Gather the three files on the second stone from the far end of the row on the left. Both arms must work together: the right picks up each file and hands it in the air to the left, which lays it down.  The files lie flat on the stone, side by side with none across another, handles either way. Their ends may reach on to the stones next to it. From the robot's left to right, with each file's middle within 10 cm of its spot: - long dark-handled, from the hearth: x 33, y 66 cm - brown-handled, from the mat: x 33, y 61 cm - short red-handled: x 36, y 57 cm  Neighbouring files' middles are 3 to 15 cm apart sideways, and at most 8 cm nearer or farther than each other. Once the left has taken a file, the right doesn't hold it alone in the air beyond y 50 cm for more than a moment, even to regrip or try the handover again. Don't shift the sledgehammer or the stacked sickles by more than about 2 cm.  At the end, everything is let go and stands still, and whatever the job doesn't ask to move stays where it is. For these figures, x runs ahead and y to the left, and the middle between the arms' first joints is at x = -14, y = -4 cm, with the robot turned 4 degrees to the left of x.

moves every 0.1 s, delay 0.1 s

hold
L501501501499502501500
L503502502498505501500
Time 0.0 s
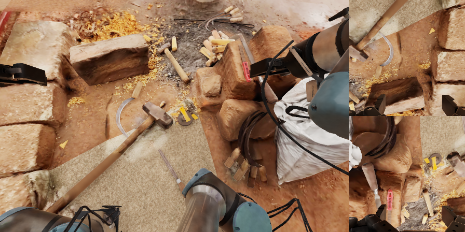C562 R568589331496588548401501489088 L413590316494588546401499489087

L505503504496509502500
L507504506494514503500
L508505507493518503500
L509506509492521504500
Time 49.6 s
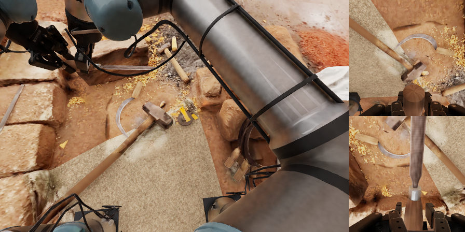C562 R438601343465594499502499400040 L428604343547588501498500600034

R515458501
R515458500
R511468500
R507478500
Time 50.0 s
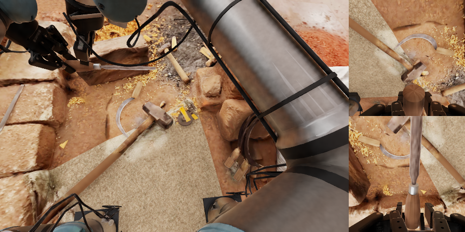C562 R442592343465594499502500400040 L428604343547588501498500600034

R504487500
R502492500
R501495500
R500496500
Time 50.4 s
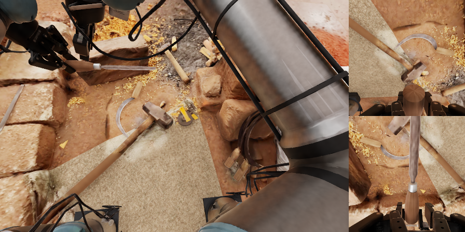C562 R443590343465594499502500400040 L428604343547588501498500600034

R500497500
R500498500
R500498500
R500498500
R500498500
R500498500
R500498500
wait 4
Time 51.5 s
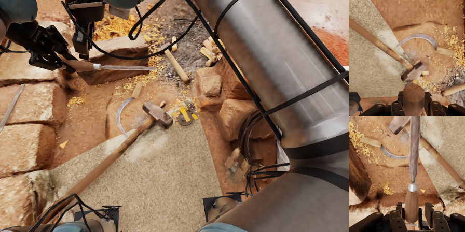C562 R443589343464593499503500400040 L428604343547588501498500600034

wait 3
L497503501500498501490
L488510505500494501490
L474522511500488502490
L456535516499480502490
L437550519499473503490
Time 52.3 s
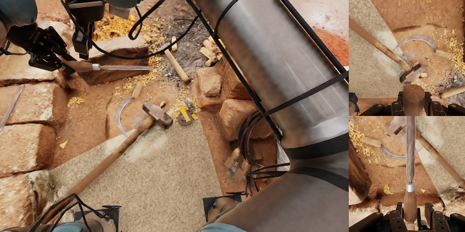C562 R443589343464593499503500400040 L425607344546589503492500600034

L418564518499465503490
L402575514499459504490
L420561508499466503490
L411566501499462502490
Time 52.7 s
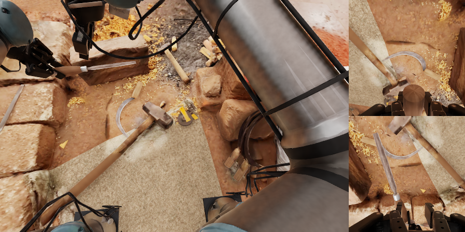C562 R443589343464593499503500400040 L405622349541590515464501593034

L403571491499458502490
L390580480500452502490
L411565480500461501490
L406567469500458501490
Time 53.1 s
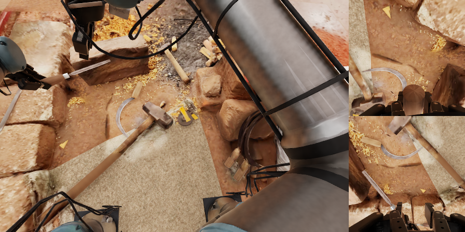C562 R443589343464593499503500400040 L382639347532591528434500575034

L406567458501456500490
L402571446501452500490
L423555454501462500490
L427554447502461500490
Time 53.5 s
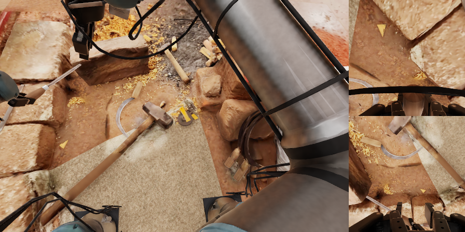C562 R443589343464593499503500400040 L360655338520591538412500547034

L433550443502462499490
L437548438503462499490
L443543438503464499490
L454536444503469499490
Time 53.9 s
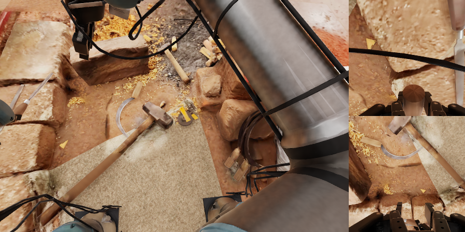C562 R443589343464593499503500400040 L344667324508590543402500518034

L467526457502477500490
L479517472502485500490
L488509483501491500490
L494505492501496500490
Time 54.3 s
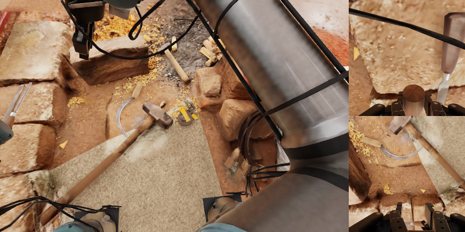C562 R443589343464593499503500400040 L336673315500589546400500500034

L497502496
L498501498
hold
hold
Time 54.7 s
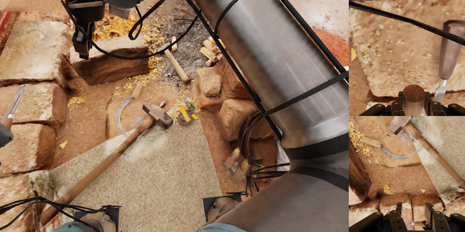C562 R443589343464593499503500400040 L336674314499589546400500498034

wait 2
L500503501
L500506501
L500509501
L500510501
L500510501
L500509500
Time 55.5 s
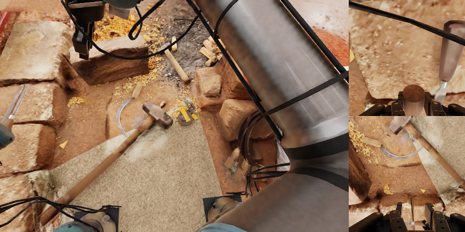C562 R443589343464593499503500400040 L335676314499589546400500498034

L500508500500499500490
L500507500
L500507500
L500507500
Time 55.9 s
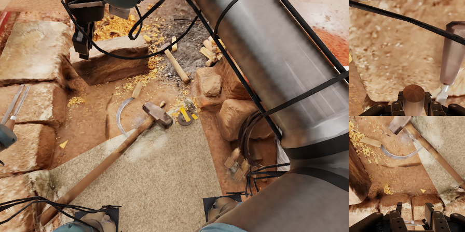C562 R443589343464593499503500400040 L335677314499589546400500498034

L500506501
L500506501
L501505501
L501505501
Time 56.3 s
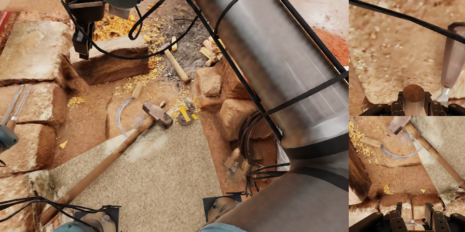C562 R443589343464593499503500400040 L335679314499589546400500497034

L501505501
L501504501
L500504501
L500504501501500500490
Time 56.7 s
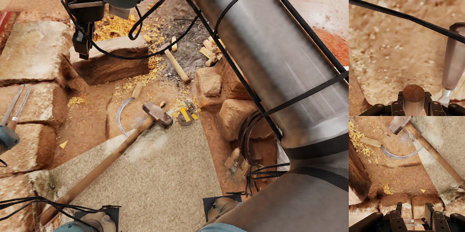C562 R443589343464593499503500400040 L335680314499589546400500497034

L500504500
L501505500
L501505500
L500504500
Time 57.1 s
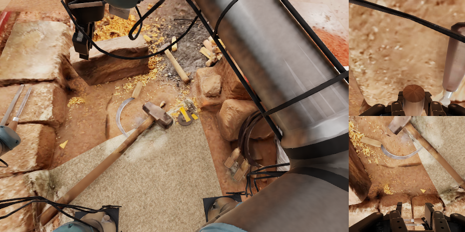C562 R443589343464593499503500400040 L335681314499588547400500497034

L500503500
hold
hold
hold
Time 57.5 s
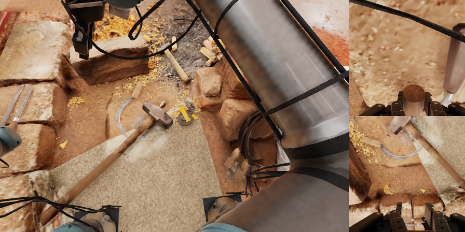C562 R443589343464593499503500400040 L335682314499588547400500497034

L500500500500499500514
L500500500500499500514
L500488500500500500514
L500476500500500500514
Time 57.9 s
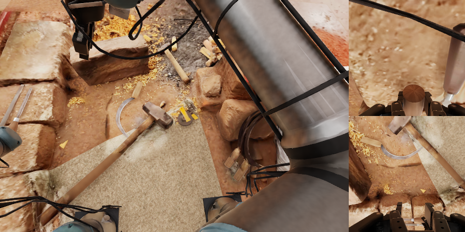C562 R443589343464593499503500400040 L335682314499588547400500497034

L510457503500504500514
L518440507500509500500
L534437512500517500495
L548438517500523500495
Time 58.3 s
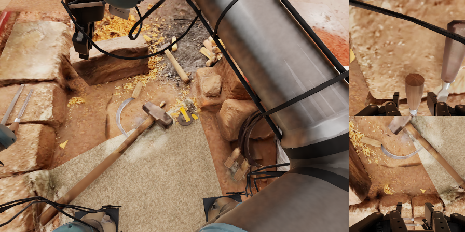C562 R443589343464593499503500400040 L338672315501588547400501501048

L558442520500528500495
L564446522500531500490
L567448522500532500500
L568449522501533501500
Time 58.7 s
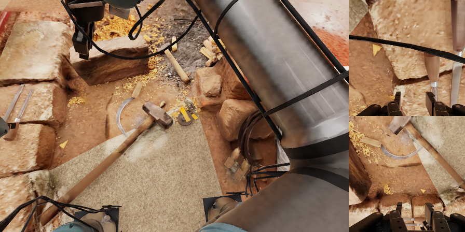C562 R443589343464593499503500400040 L352659319512588545403501524043

L568449522501533501500
L569449522501533500504
L569449522500533500505
L569449522500533500505
